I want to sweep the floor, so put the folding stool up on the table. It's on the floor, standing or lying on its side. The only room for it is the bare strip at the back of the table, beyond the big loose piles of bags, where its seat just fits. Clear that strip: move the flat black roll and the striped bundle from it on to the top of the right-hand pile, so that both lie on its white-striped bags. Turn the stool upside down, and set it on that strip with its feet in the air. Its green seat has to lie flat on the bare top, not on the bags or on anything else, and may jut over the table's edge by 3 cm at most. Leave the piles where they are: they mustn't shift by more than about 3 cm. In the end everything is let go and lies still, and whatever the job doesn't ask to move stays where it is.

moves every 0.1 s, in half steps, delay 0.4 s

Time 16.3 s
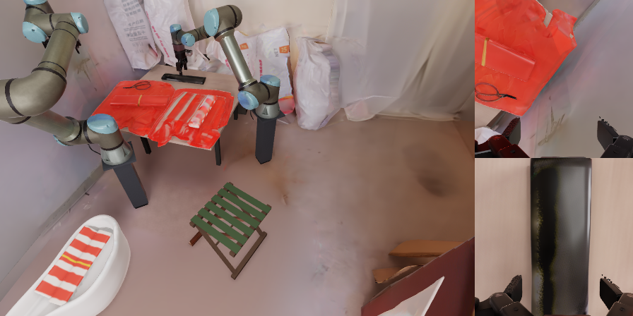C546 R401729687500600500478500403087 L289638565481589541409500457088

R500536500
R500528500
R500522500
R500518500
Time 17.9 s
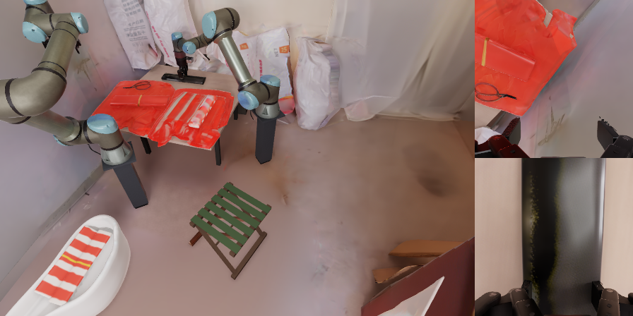C546 R401739687500600500478500402062 L289638565481589541409500457088

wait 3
R500490498
R500478498
R500466498
R498458501
R497458503
R497458503
R497458503
R498460501
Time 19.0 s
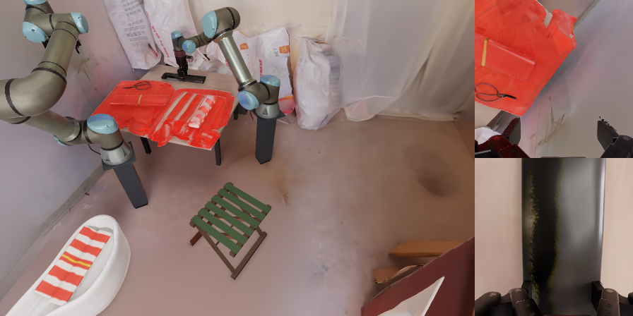C546 R401735687501600499478499402062 L289638565481589541409500457088

R498460501
R497460503
R497458503
R497458503
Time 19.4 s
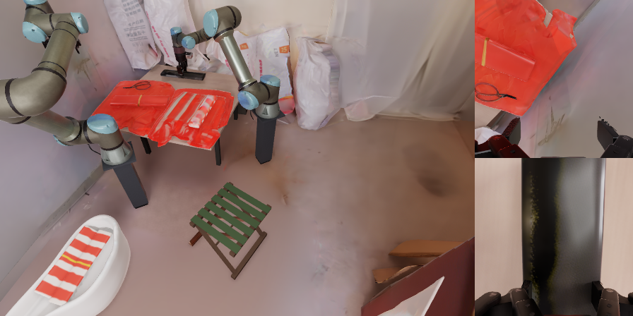C546 R401730687501600499478499402062 L289638565481589541409500457088

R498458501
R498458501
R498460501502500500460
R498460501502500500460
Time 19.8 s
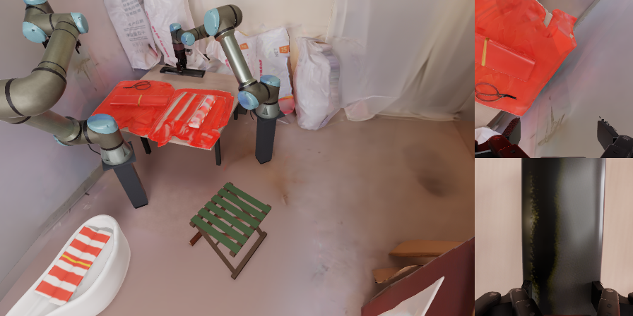C546 R401724687501600499478499402062 L289638565481589541409500457088

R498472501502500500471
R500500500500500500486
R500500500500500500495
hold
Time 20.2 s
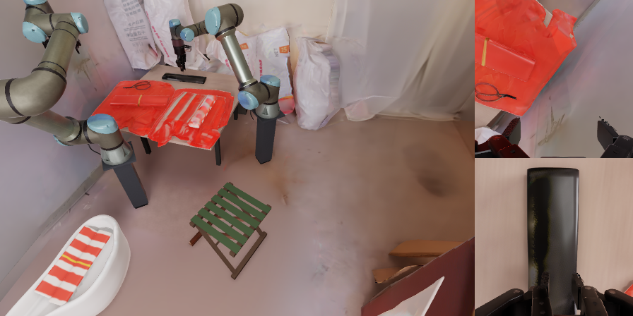C546 R401718687501600500478500402009 L289638565481589541409500457088

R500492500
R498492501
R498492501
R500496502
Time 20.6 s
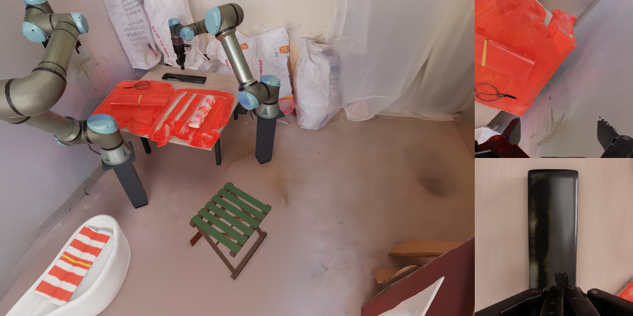C546 R401718686501600499478499402000 L289638565481589541409500457088

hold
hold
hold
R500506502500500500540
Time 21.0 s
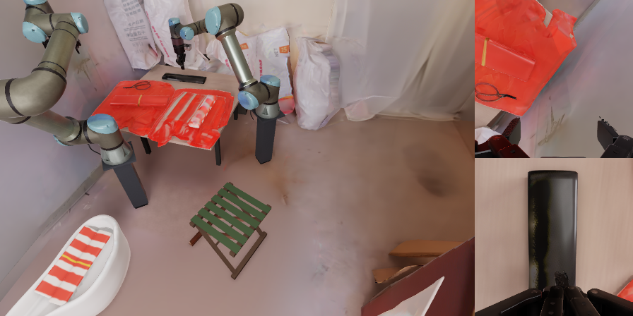C546 R401717687501600500478500402000 L289638565481589541409500457088

R501514504500500500540
R501520504500500500540
R503524505500500500540
R503522503500500500540
R503522503500498500540
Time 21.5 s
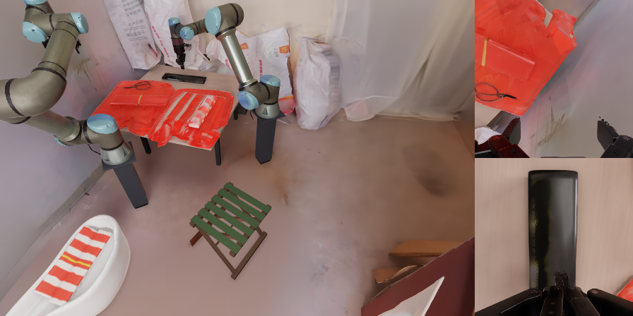C546 R401717687500600500478500402012 L289638565481589541409500457088

R503520503498498500537
R503520503498500500525
R502518500498500500512
R502516500
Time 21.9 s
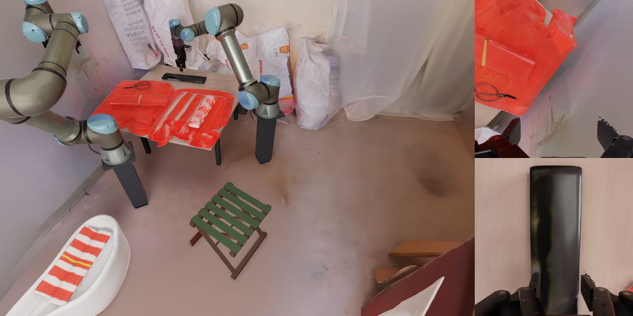C546 R401720688500600501478501402062 L289638565481589541409500457088

R502516500
R502516500
R502514500
R502510500
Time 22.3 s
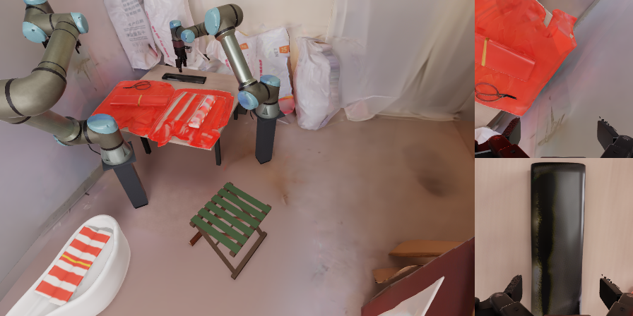C546 R401722688500600500479500402087 L289638565481589541409500457088

R504512501
R504512501
R502514500
R502512500
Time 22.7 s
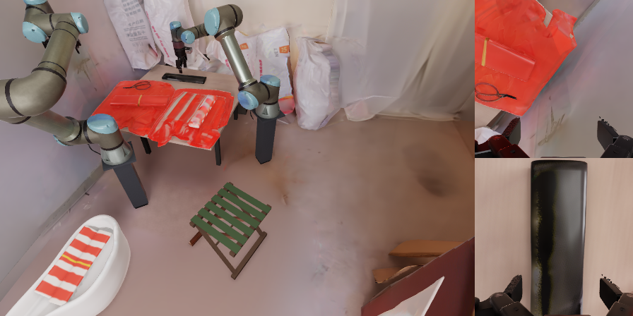C546 R401723689500600500479500402087 L289638565481589541409500457088

R502514500
R502512500
R502512500
R504512499
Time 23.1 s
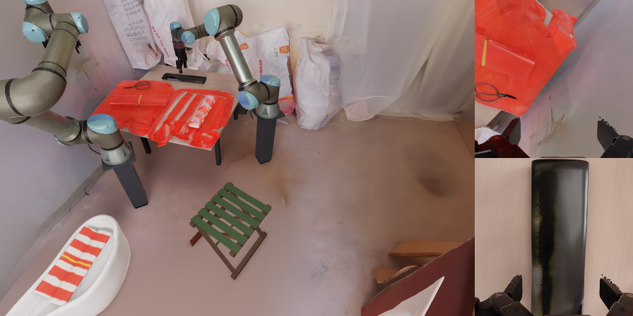C546 R401724689500600500479500402087 L289638565481589541409500457088

R504514501
R502512500
R500508500
hold
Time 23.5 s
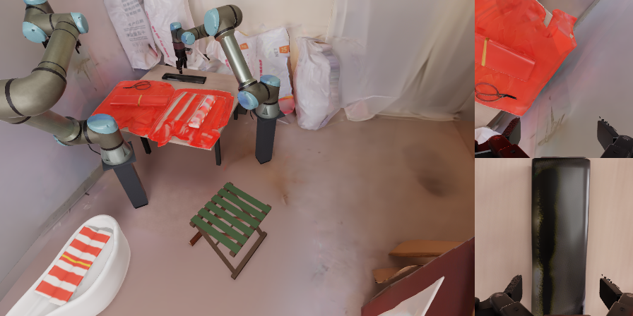C546 R401726689500600500479500402087 L289638565481589541409500457088

hold
hold
hold
hold
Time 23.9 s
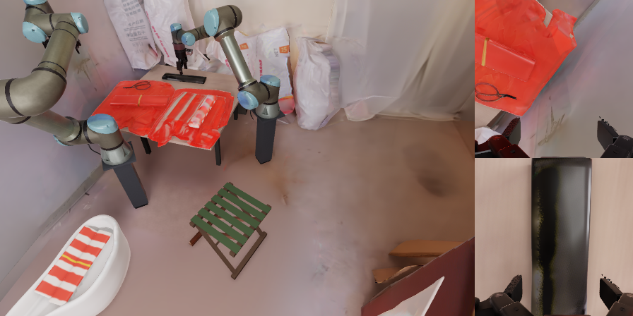C546 R401727689500600500479500402087 L289638565481589541409500457088

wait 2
R500512500
R502522500
R502528500
R502526499
R502522499
R502520499
R502520499
R500518500
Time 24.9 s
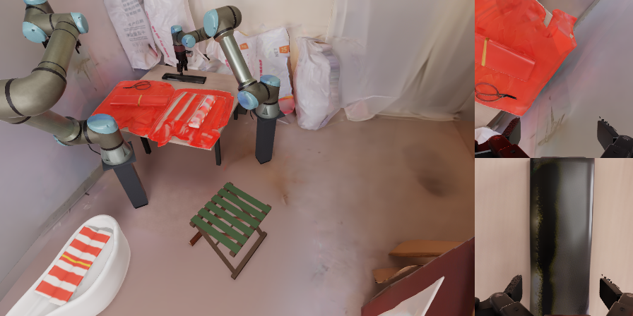C546 R401731689500600500479500402087 L289638565481589541409500457088

R500516500
R502514500
R502512500
R502512499
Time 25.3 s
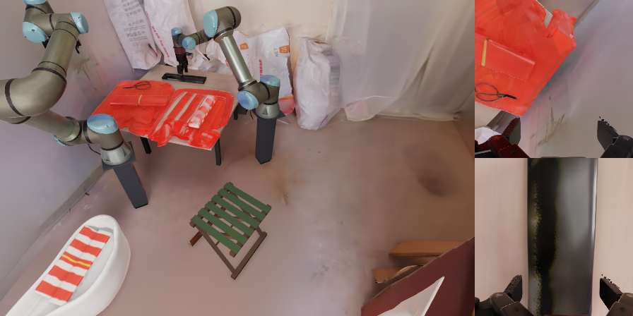C546 R401734689500600500479500402087 L289638565481589541409500457088

R500510498
R500510498
R500510500
R502510500
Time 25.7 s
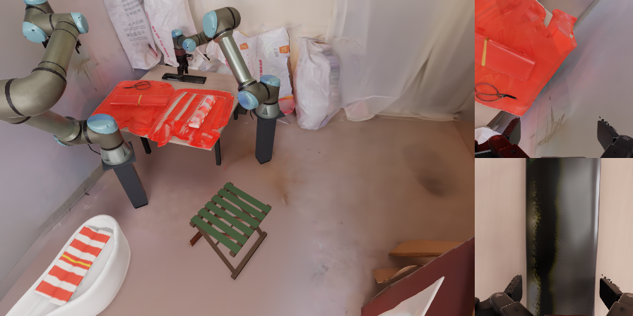C546 R401736689500600500479500402087 L289638565481589541409500457088

R502508499
R502506499
R500506498
R500506500
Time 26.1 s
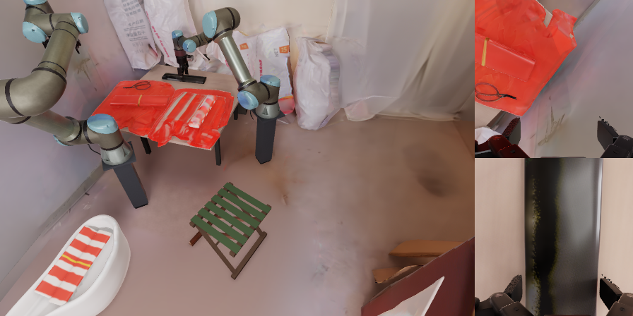C546 R401738689500600500479500402087 L289638565481589541409500457088

R500506500
R500506500
R500506500
R500506500
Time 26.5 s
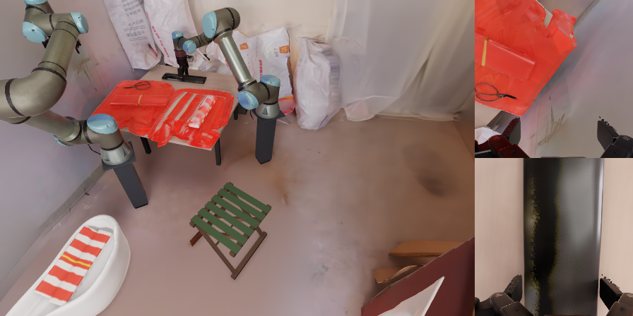C546 R401739689500600500479500402087 L289638565481589541409500457088

R502506499
R502506499
R502508499
R500504500
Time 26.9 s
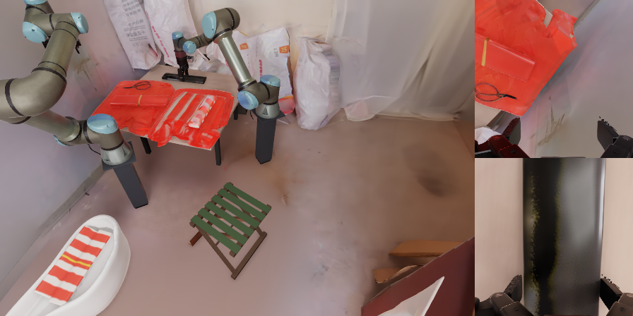C546 R401740689500600500479500402087 L289638565481589541409500457088

hold
hold
R500500500502500499460
R500500500502500499460
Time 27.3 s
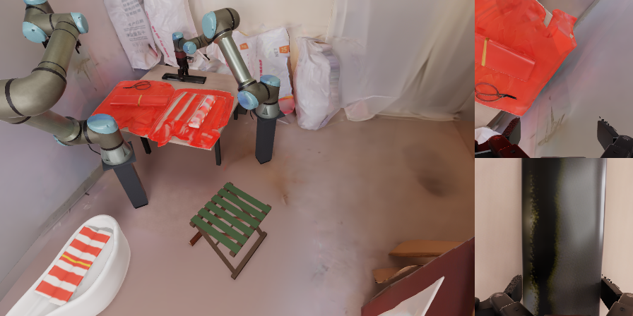C546 R401740689500600500479500402087 L289638565481589541409500457088

R500500500502500500460
R500502498500500500460
R500502498500500500460
R502502499498500500460
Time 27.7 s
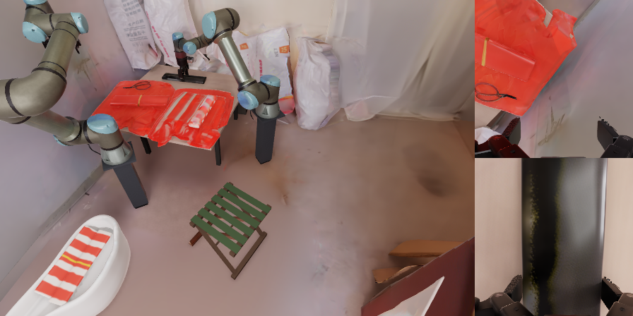C546 R401740689500600501479501402067 L289638565481589541409500457088

R502502499500500500460
hold
hold
hold
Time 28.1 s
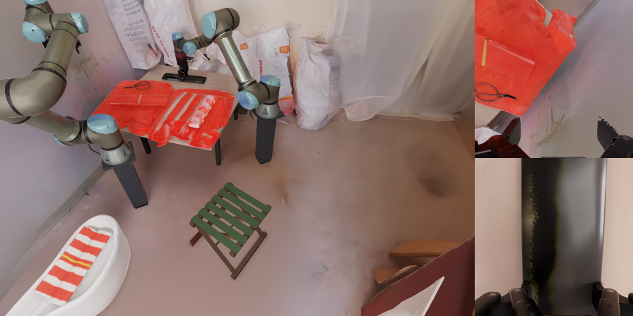C546 R401740689500600501479501402062 L289638565481589541409500457088

hold
hold
hold
hold
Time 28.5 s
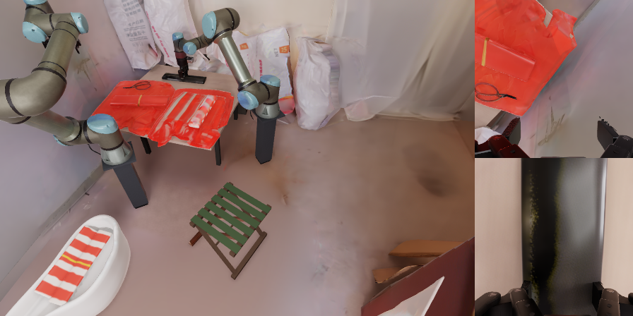C546 R401740689500600501479501402062 L289638565481589541409500457088

hold
R502490499
R502478500
R500474500
R497466503
R498464501
R498458501
R498460501
R497460503
R500460502
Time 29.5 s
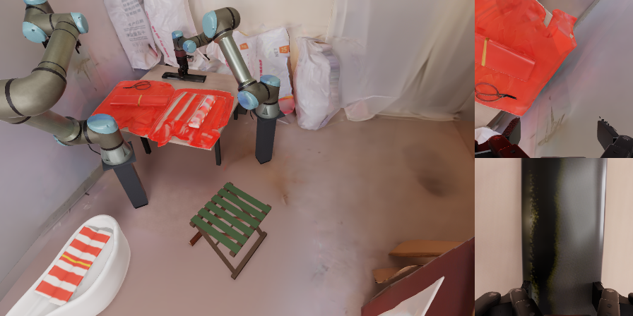C546 R402736689500600500479500402062 L289638565481589541409500457088

R497458503
R500460502
R497460503
R500460502
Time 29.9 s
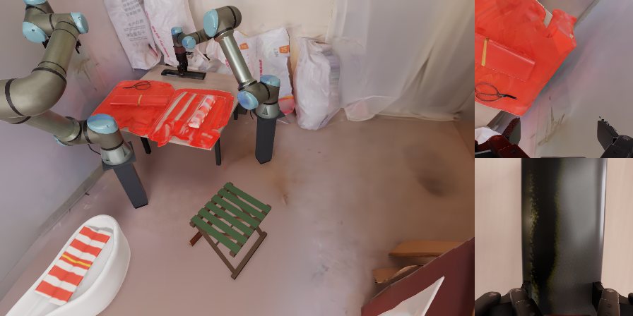C546 R402729689500600500479500402062 L289638565481589541409500457088

R497458503
R500458502
R500458502
R500462502
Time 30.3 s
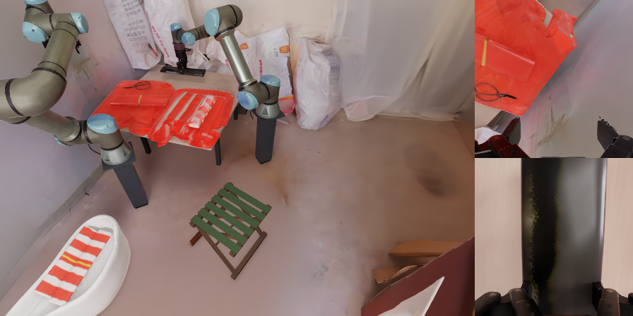C546 R402723689500600500479500402062 L289638565481589541409500457088

R497474503
R497486503
R500492502
R500494502
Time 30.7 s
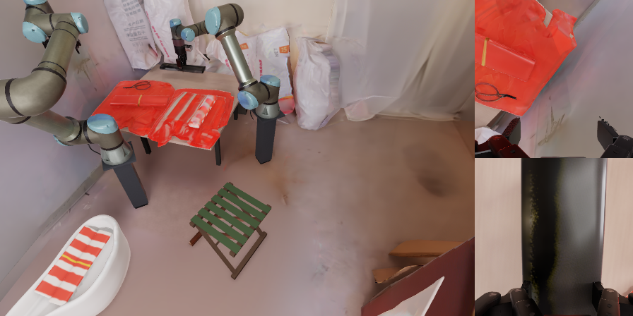C546 R402718689500600500479500402062 L289638565481589541409500457088

R500494502
hold
hold
R495496486500496500490
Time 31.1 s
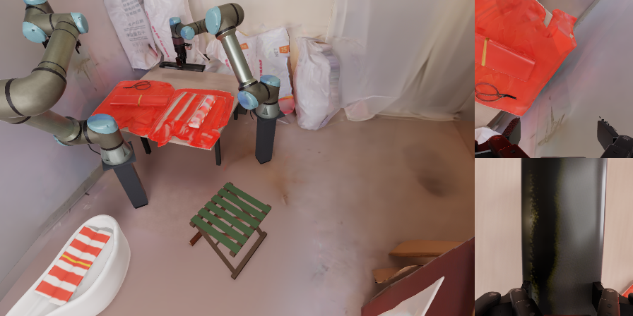C546 R402717689500600500479500402062 L289638565481589541409500457088

R487494452500484500490
R477492398498466500490
R473492346498446500490
R475490303500432500490
R485490270500420500490
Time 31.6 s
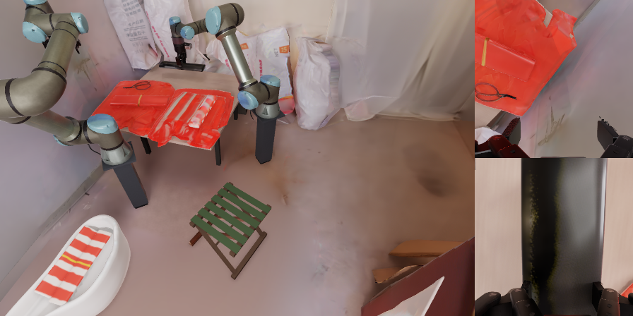C546 R401716687500600501482501402062 L289638565481589541409500457088

R502490250500412500490
R523496242500406498490
R545500245500406500490
R562504258500408500490
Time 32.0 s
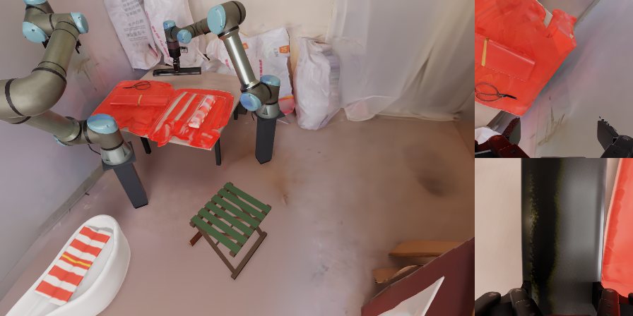C546 R396714649500600500527500404062 L289638565481589541409500457088

R577506280498414500490
R583510310500422500490
R580510346500434500490
R566510388500450500490
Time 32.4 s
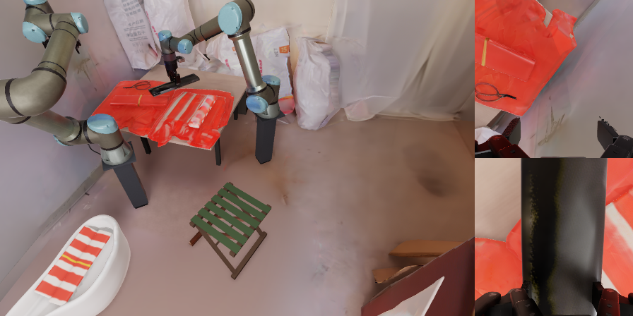C546 R403713609500600500571500430062 L289638565481589541409500457088

R543508430500468498490
R520504470500486500490
R506502493
hold
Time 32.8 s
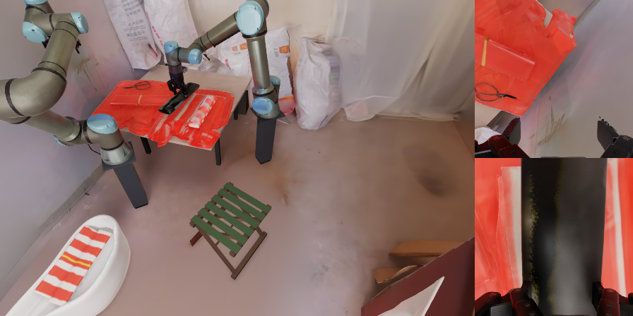C546 R418715577500600500595500469062 L289638565481589541409500457088

hold
hold
hold
hold
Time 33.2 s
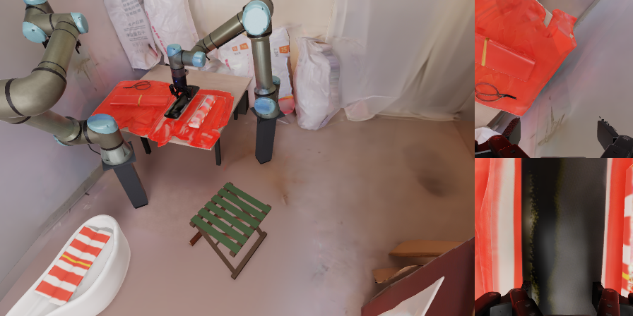C546 R419715575500600500596500472062 L289638565481589541409500457088

R500514500
R500526500
R500536498
R500534498
R500534498
R500534500
R500526500
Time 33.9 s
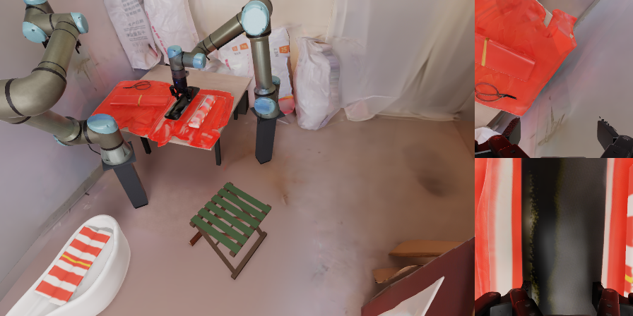C546 R419718575500600500596501472062 L289638565481589541409500457088

R500520498
R500516498
R502512499500500498520
R500506500500500498520
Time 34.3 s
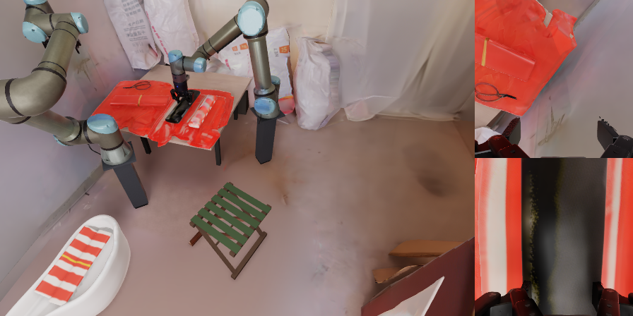C546 R419724575500600500596500472062 L289638565481589541409500457088

R500502500500500500520
R498500500500500500516
hold
hold
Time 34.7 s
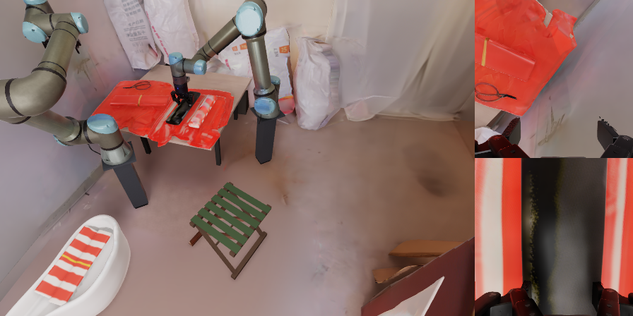C546 R419726575500600500596500472073 L289638565481589541409500457088

hold
hold
hold
hold
